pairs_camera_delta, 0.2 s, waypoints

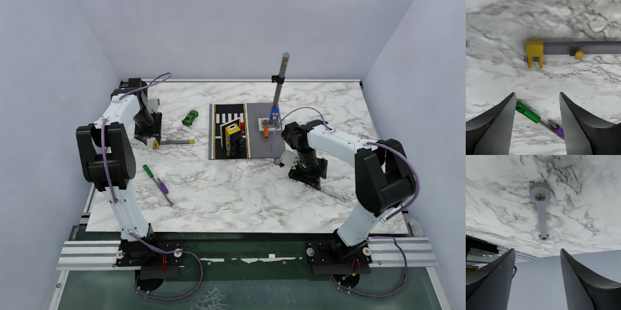R 306 95 845, 31 59 75, 45 -78 43, 47. L -306 -51 921, -3 33 94, 100 -5 4, 45. Camera 840, 0 -49 -87

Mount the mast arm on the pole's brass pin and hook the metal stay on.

R: position x=+2 y=-4 z=+2 rotation rx=-0.1 ry=-1.0 rz=-1.1 grip=+1 | L: position x=-2 y=+0 z=+2 rotation rx=-0.5 ry=-0.1 rz=+0.2 grip=-1
